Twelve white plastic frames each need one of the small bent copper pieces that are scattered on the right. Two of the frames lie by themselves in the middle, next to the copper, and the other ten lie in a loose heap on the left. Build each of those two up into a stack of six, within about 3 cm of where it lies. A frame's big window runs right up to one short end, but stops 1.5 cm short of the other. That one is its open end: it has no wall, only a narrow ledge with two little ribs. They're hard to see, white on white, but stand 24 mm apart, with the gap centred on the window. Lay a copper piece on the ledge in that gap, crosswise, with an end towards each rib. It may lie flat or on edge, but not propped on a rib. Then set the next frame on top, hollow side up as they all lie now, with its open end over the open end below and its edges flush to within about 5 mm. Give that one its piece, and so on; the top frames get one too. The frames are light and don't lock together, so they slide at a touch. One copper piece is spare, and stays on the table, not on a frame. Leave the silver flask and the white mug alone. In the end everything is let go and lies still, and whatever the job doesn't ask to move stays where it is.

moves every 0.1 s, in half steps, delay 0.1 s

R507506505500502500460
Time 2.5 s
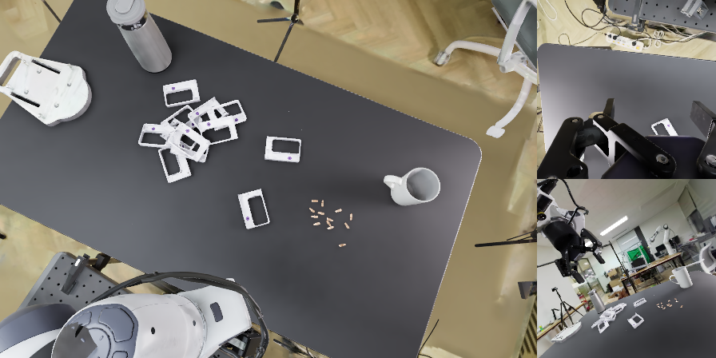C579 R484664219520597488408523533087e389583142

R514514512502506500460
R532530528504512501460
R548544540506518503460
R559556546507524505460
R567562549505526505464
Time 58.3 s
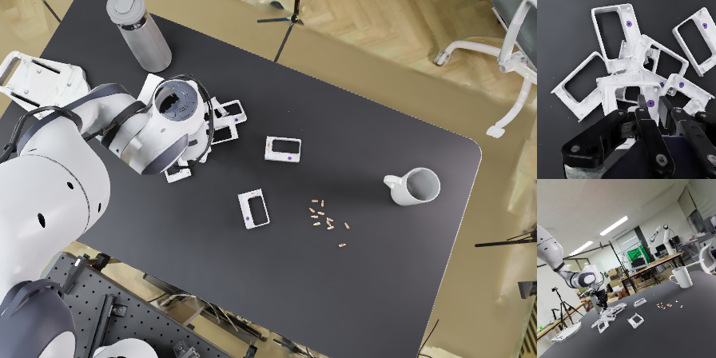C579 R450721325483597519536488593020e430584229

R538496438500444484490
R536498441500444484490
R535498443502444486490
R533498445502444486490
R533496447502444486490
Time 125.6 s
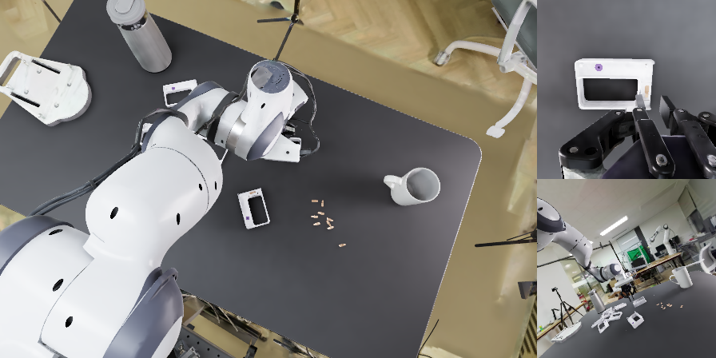C579 R501731323498600500401498513029e452601238

R468472520495550507510
R461482526493552505500
R456494530491554505500
R456500532491554505500
R462504531488554504500
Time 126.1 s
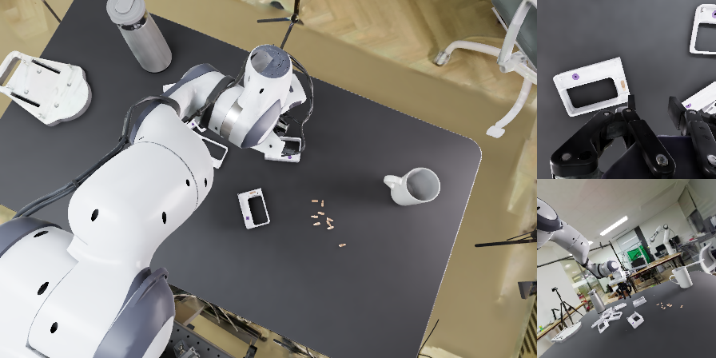C579 R493725327490599499410492543043e449600238

R466508531488556504500
R470514532486556502500
R470516534486556502500
R471518536486554502500
R471520536486552502500
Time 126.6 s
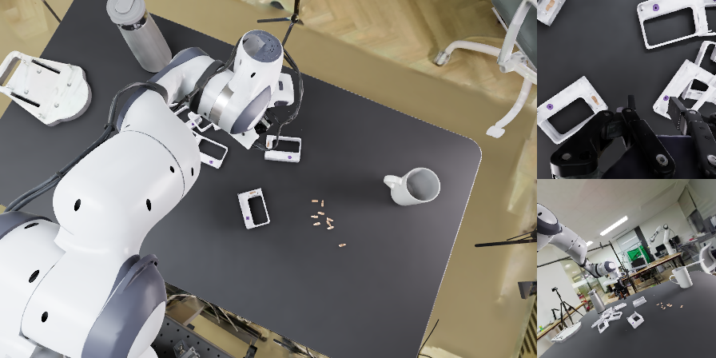C579 R484724332484599496429491570043e447601241

R484520528488540500500
R487520526488536498500
R491518523490534497500
R491518523490532497500
R493518521490528497500
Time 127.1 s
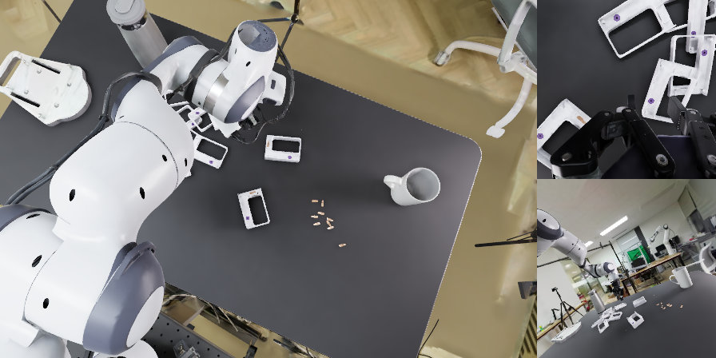C579 R479724335480598495445493583043e445604243

R495518519490526497500
R497518519490526497500
R497518519491524495500
R496518517491522495500
R500518514493516495500
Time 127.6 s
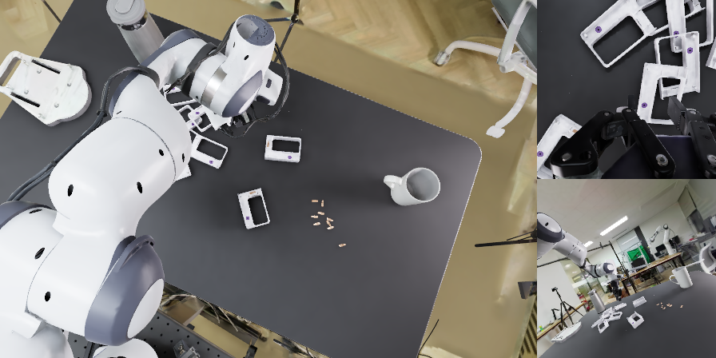C579 R476724337477597494456495590043e445606245

R503518510493512495500
R509518509495510495500
R511518507495508495500
R511518507495506495500
R511518507495506495500
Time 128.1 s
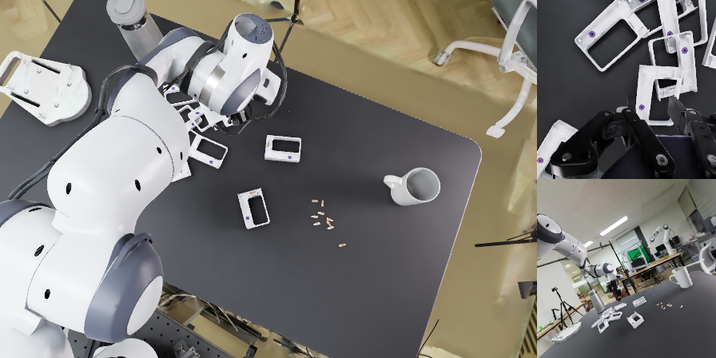C579 R475724338477597494459496591043e444607246

R509516507495504495500
R505512505
R503506504
hold
R504496497
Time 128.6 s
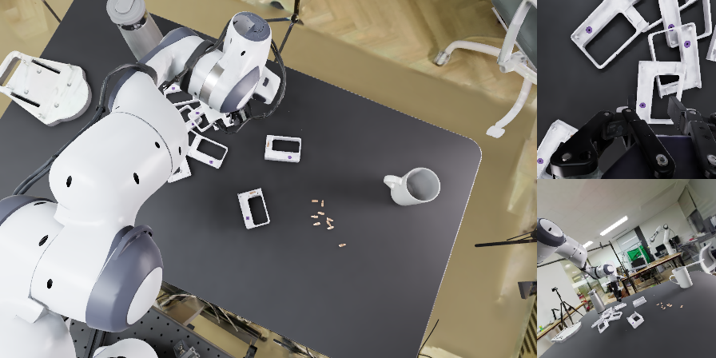C579 R476727339479597492461499592043e443609247

R503496495
R501496496
R499498496
R499498496
R499498496
R499498496
R499498496
R499498496
R499498496
R499498496
R499498496
R499498496
R499498496
R497498496
R498498498
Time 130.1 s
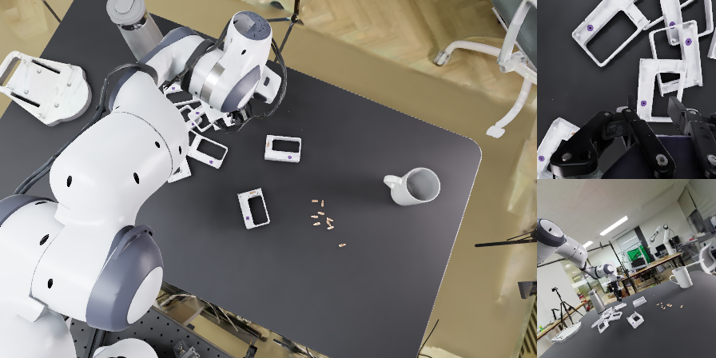C579 R476727339479598492461499592043e443609247

R498498498
hold
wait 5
R496516501
R494530499
R494530501
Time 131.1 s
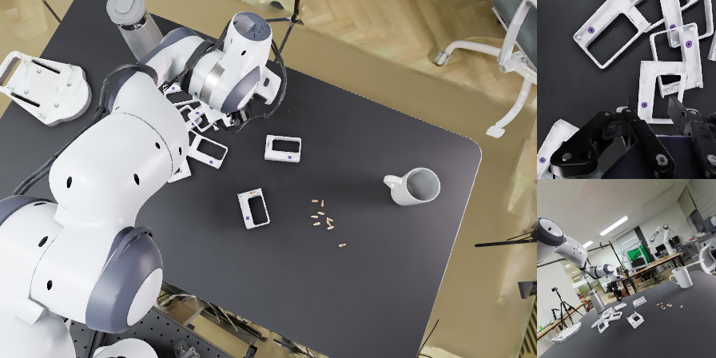C579 R476727338479597491461499592043e444608247

R496538503
R499540508
R501538510
R502536512
R504536512
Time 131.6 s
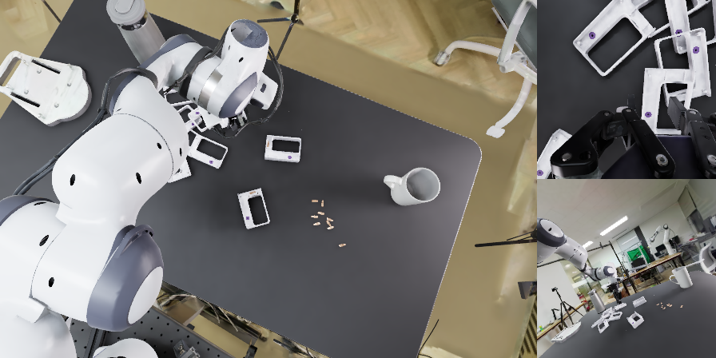C579 R474731336478597491460500592043e443609247

R504530514
R504528514
R504528514
R504528514
R504528514
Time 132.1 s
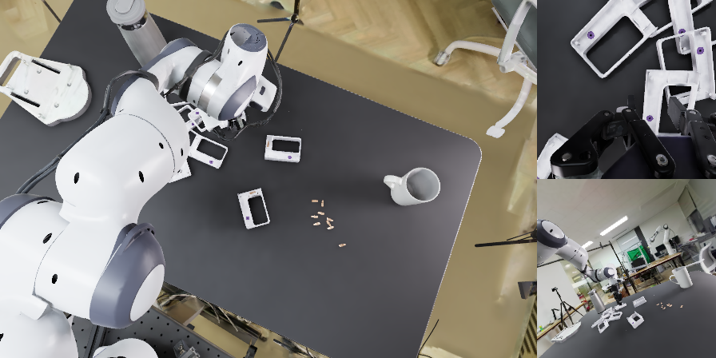C579 R474733336478597491461500592043e444610248

R504528514
R504526514
R504524516
R506524515
R506522515
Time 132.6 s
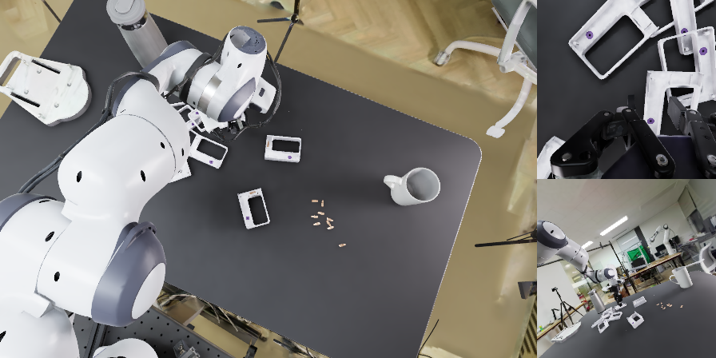C579 R473735336478597491460500592043e444610248

R506520515
R506518515
R506518515
R504516514
R502512512
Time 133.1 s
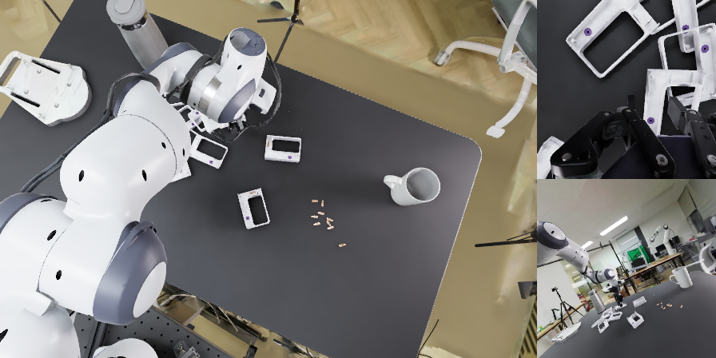C579 R474736336479597492460500592043e444611249

R502506512
R499500510
R499498506
R498498502
hold
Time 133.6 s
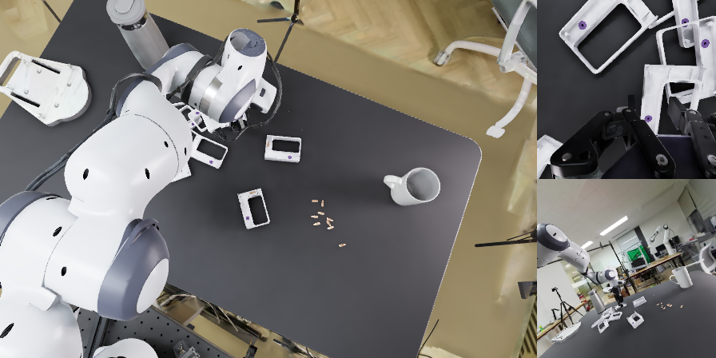C579 R474737338480598492460499592043e444613249

hold
hold
hold
hold
hold
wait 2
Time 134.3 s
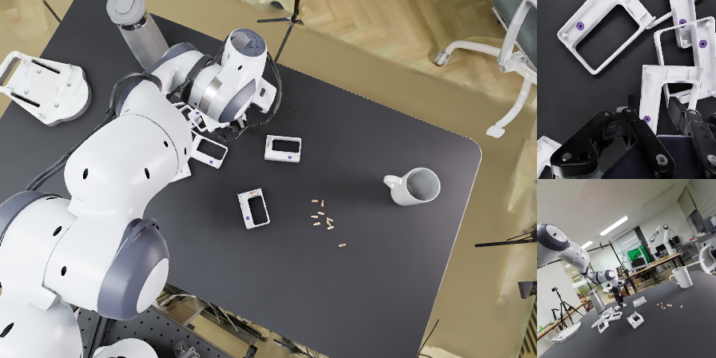C579 R474737338479598493461499592043e444613249

hold
hold
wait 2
R498498498500500502460
R500498498500500502460
R500498500500500500460
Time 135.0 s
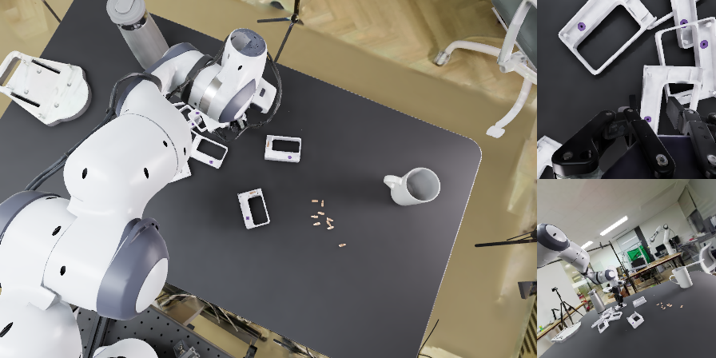C579 R474737338479597492460499592031e444613249

R500498500500502500469
R500498500500502500478
R500498500500502500479
R500498500500500500479
R500498500500500500480
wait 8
R502492500
R502484500
R504466501500502500490
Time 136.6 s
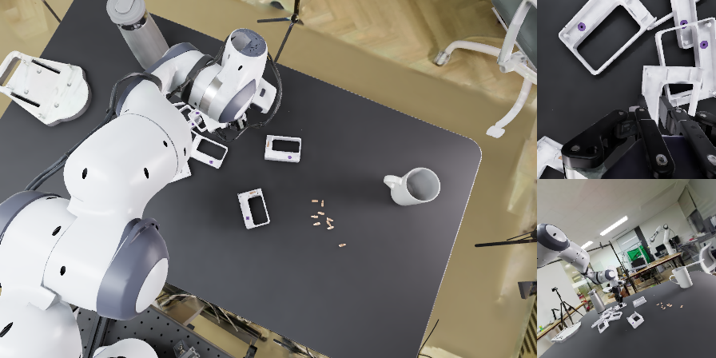C579 R474737338479597492460499592020e444612249

R506452501500504498490
R527432488499516492490
R545418474498526488490
R562436453498530486490
R570456434496530484490
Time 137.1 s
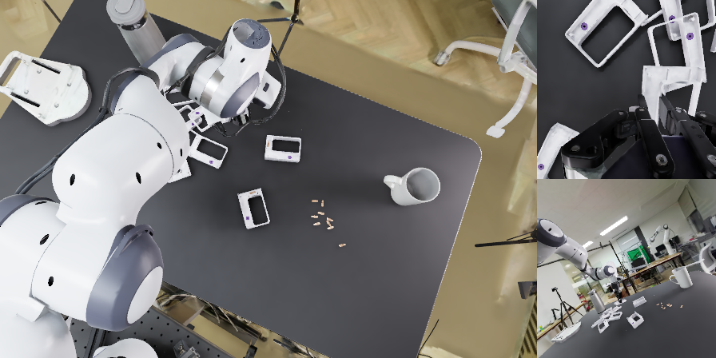C579 R480727338482598495469499595020e443608247

R569480428496528484490
R571496428498528484490
R573502429500528484490
R572502434502528484490
R574502433502528484490
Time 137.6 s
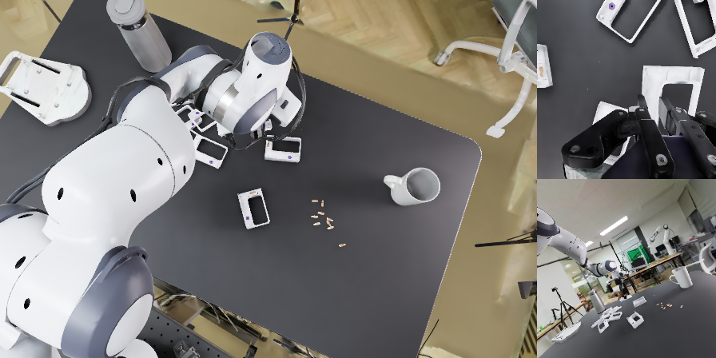C579 R494724327488599496486502599020e444601242

R570500436504526483490
R561500443502524486490
R546498453502520488490
R535504463503516490490
R528510470503514490490
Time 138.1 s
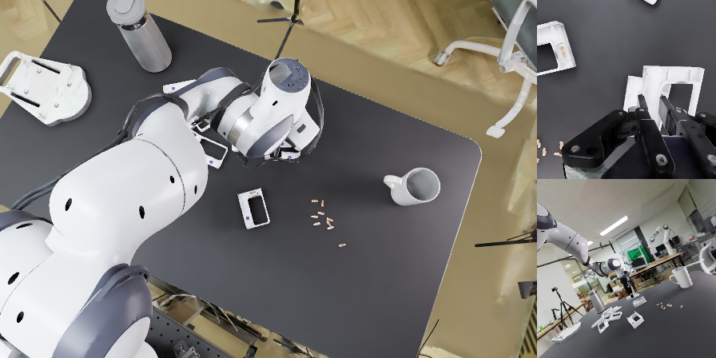C579 R505725318494600498500502600021e445599239

R525514474503512490490
R521514477503510492490
R518512481503510492490
R514508486501508494490
R511510490501506494490
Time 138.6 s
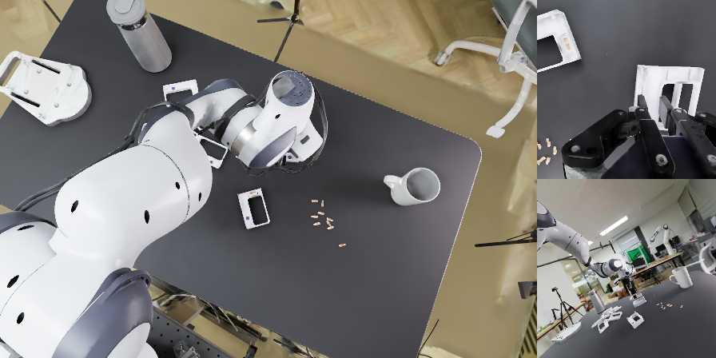C579 R509727314497600499506501600021e446598239

R509514493503506494490
R507518495503506494490
R507520495503506494490
R506516497501506496490
R506512499501504496490
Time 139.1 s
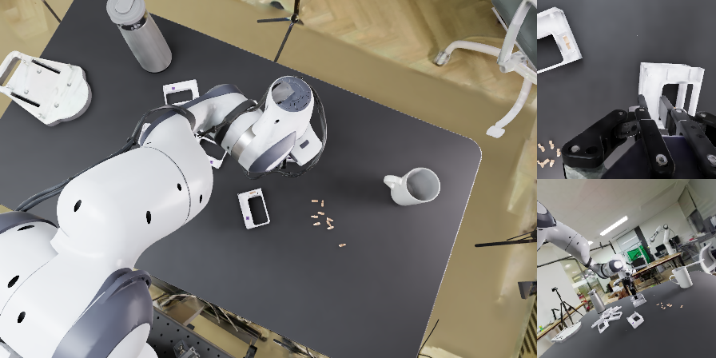C579 R509729313498600499509501600021e446598239

R504510501
R506510503
R506510503
R506510503
R504510501
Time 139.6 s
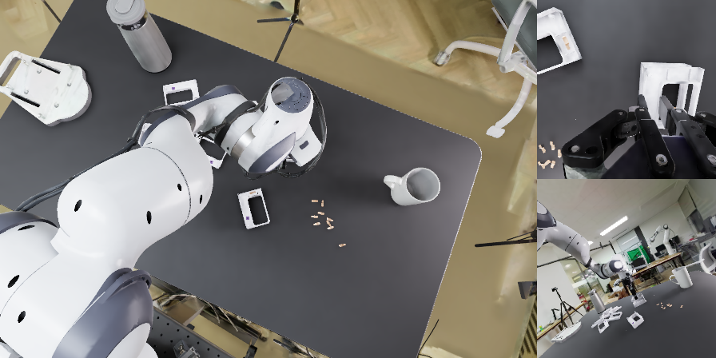C579 R510729313499600500510500600021e446598239

R502508500
R500504500
hold
hold
hold
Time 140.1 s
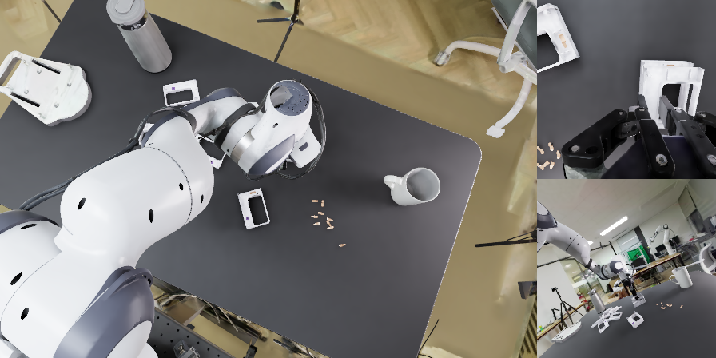C579 R510730313500600500510500599021e446599239

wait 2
R498504500
R498510500
R498510500
R500514500
R500514500
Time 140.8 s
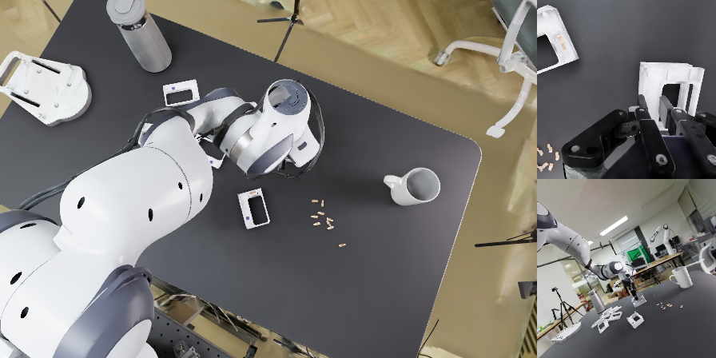C579 R509731313500600500510500600021e446599239

R502514500
R502514500
R502512500
R502512502
R502510502
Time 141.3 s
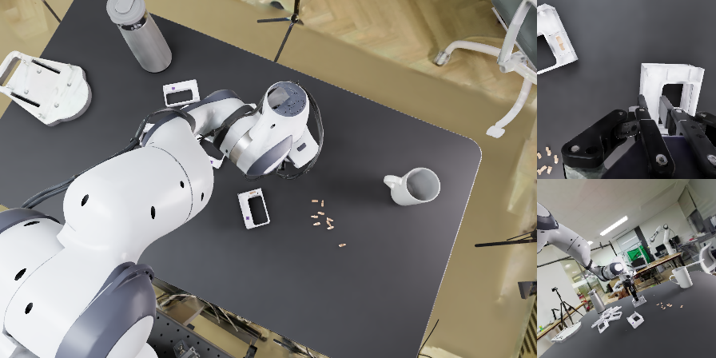C579 R509733313500600500510500600021e446600240

R502510502
R502508502
R502506502
R502504502
R502504502
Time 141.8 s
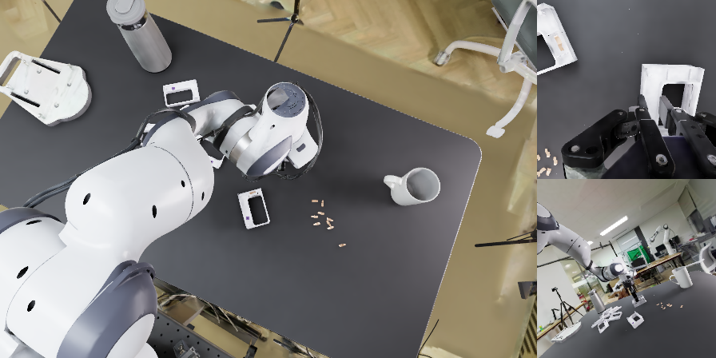C579 R509734313500600500510500600021e446600240

R502504502
R502504502
hold
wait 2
R501498504
R501498504
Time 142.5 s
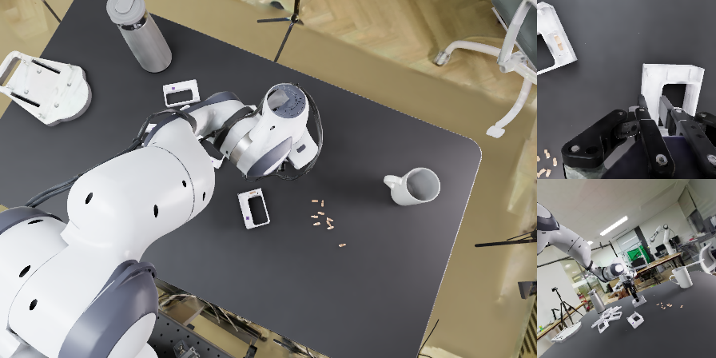C579 R509734313500600500510500600021e446601240

hold
hold
hold
R498500500500500500524
R500500500500500500524
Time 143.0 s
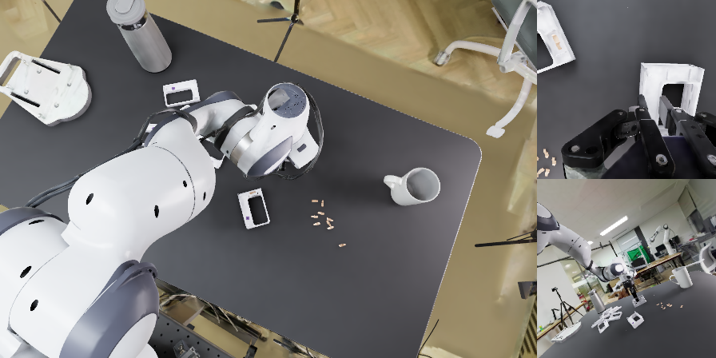C579 R510734314500600500510500599021e446601240

R500500500500500500524
R500500500500500500516
R500500500500498500507
hold
hold
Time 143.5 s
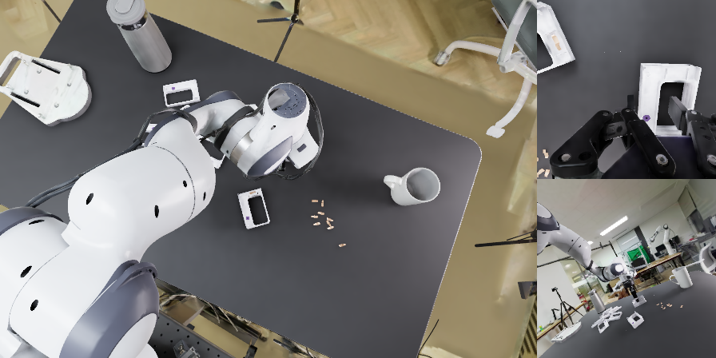C579 R510734314500600500510500599045e446601240

hold
hold
hold
hold
hold
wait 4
